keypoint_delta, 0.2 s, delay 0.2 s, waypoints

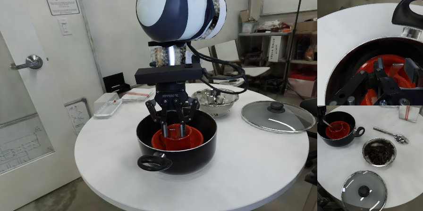R 8 270 400, -3 97 -23, -99 1 16, 38. Camera 400, -5 42 91, 99 12 0

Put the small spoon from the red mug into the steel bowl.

R495507503495500503503499500
